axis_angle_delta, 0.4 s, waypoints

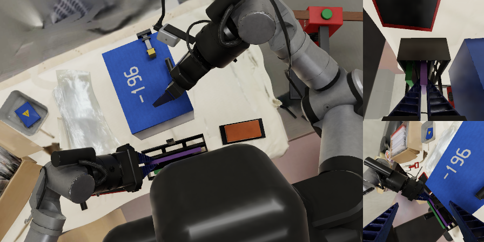R 335 -14 272, -12 75 -65, 53 -51 -68, 96. L 204 67 61, -1 -62 -78, 100 -2 0, 11. Camera 125 9 1110, 16 -5 -99, -30 -95 0

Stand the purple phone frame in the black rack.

right position: 0.0 0.0 0.0; rotation: -0.68 -0.57 -0.46 0.1; gripper: 9.6
left position: 0.0 -0.1 -0.4; rotation: -0.58 -0.76 -0.30 0.1; gripper: 0.0
